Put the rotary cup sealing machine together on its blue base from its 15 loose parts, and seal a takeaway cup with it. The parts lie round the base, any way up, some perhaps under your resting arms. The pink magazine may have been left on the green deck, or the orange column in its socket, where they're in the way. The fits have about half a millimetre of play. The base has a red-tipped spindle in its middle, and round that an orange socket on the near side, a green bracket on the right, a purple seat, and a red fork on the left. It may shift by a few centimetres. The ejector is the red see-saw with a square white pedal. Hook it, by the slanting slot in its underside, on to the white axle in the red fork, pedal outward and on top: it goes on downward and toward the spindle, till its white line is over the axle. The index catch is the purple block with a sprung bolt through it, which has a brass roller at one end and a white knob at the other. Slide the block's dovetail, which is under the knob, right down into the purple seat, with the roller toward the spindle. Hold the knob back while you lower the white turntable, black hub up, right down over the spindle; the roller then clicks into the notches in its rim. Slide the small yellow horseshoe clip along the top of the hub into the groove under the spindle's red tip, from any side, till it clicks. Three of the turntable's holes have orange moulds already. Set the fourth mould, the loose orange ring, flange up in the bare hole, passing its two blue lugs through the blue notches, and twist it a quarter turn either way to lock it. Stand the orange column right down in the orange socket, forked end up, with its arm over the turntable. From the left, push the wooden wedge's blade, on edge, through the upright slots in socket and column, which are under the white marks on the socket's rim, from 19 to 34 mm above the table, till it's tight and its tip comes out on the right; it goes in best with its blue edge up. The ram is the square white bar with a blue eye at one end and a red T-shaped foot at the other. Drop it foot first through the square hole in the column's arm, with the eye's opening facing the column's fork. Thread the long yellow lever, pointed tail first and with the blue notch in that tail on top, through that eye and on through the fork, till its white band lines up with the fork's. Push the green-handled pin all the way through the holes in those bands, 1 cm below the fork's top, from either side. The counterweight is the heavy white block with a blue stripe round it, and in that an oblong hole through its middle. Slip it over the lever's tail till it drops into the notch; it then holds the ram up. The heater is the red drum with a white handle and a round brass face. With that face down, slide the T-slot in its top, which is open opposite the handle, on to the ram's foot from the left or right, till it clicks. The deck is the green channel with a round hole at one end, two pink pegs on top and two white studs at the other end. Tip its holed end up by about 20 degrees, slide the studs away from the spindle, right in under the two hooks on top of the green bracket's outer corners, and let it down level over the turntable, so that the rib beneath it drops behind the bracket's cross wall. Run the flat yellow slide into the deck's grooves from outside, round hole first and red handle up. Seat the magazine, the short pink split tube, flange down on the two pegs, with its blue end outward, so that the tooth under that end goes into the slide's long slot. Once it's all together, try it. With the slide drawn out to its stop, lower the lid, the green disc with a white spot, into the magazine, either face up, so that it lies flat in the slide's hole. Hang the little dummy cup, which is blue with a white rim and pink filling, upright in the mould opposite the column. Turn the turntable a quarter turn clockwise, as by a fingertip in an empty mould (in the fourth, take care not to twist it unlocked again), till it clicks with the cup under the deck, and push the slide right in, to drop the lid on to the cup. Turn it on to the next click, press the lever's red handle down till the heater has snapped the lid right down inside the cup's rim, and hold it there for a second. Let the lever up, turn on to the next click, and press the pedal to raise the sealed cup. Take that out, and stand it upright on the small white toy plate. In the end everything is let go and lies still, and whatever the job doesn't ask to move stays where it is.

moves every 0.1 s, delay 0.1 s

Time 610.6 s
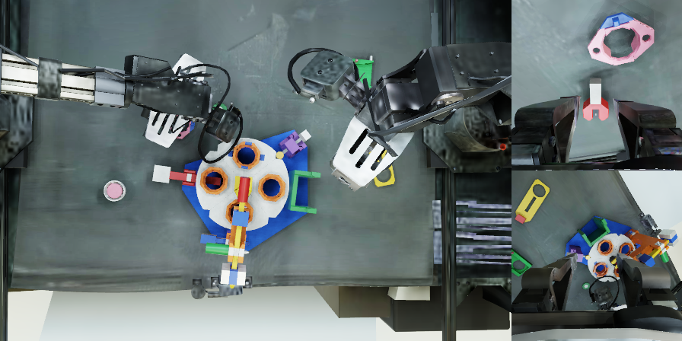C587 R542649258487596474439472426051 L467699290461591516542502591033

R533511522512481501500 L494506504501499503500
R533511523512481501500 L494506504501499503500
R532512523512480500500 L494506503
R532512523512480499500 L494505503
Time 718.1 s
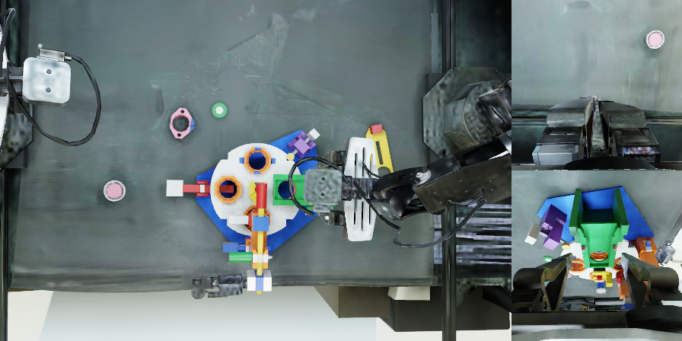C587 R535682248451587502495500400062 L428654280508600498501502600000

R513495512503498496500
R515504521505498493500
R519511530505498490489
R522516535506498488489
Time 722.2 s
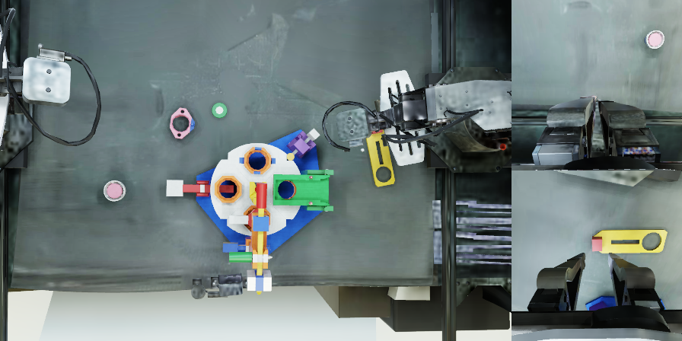C587 R569700277497600501517501401030 L428654280508600498501502600000

R500518500
R501516500
R501514500
R501509500
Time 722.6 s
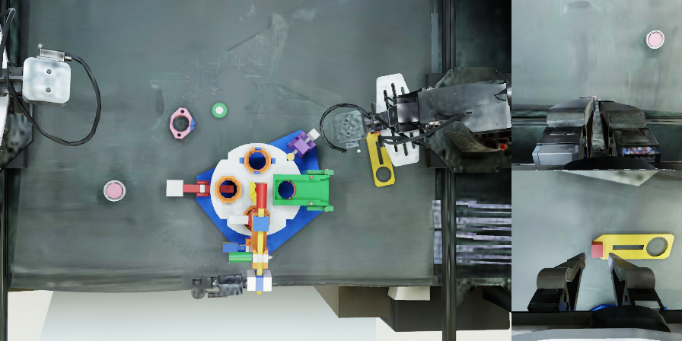C587 R569706277497600501517501401030 L428654280508600498501502600000

R500507500
R501507500
R501508500
R501509500
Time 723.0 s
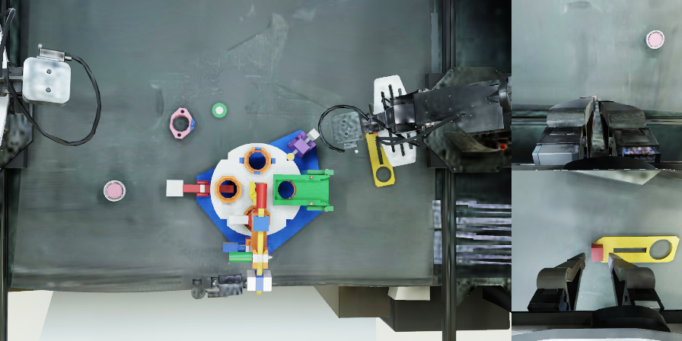C587 R569708277497600501517501401030 L428654280508600498501502600000

R501508500
R501505500
R501503500
hold
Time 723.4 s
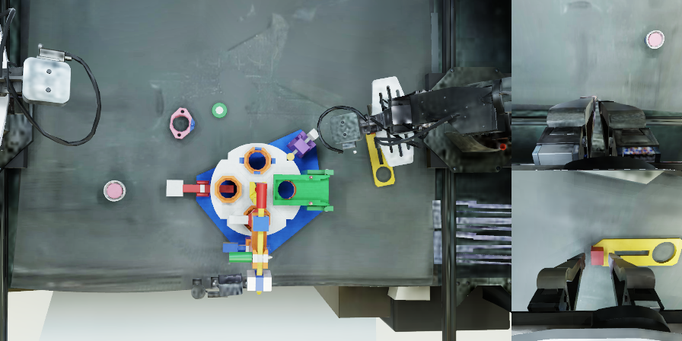C587 R569710277497600501517501401030 L428654280508600498501502600000

hold
hold
hold
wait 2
R500500500500500500470
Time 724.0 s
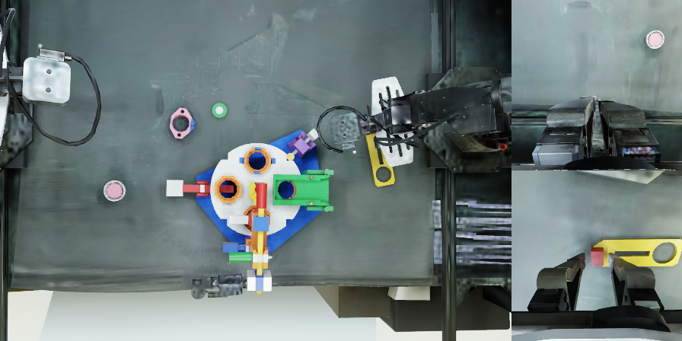C587 R569710277497600501517501401030 L428654280508600498501502600000

R501500500500500499470
R501500500500500499484
R500500500500500500485
R500500500500500500485
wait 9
R500485499
R498471499500502501490
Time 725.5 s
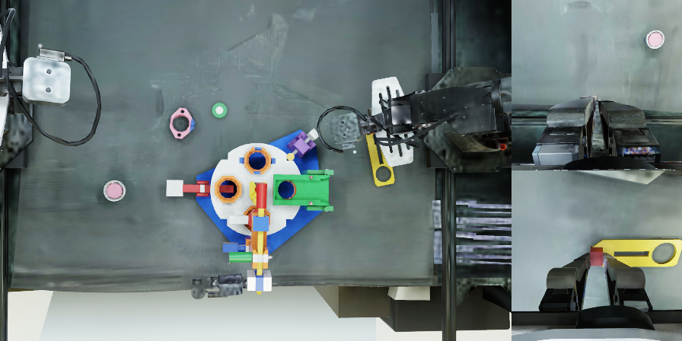C587 R569710277498600501517501401016 L428654280508600498501502600000

R491465495499508504490
R486466492499513506490
R482469488498517507490
R481471486497518508490
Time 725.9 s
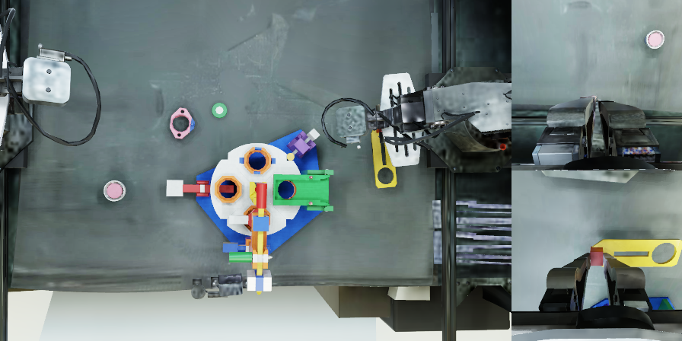C587 R568700276496600501505501400016 L428654280508600498501502600000

R481471485496519508490
R482471484496519509490
R483470483495519509490
R484469483495519508490
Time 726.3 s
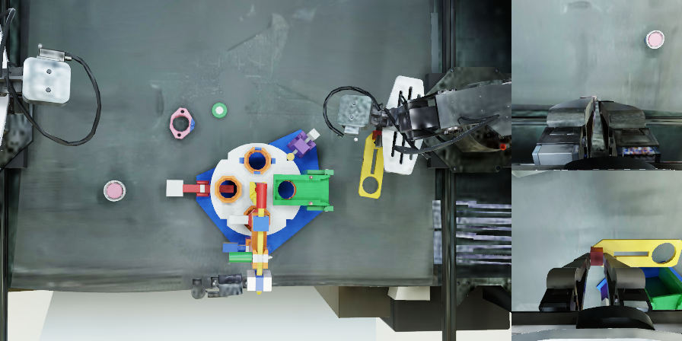C587 R564691271487599499477496403016 L428654280508600498501502600000

R485468484494519508490
R487467483493519508490
R489467483493518507490
R489467483492518507490
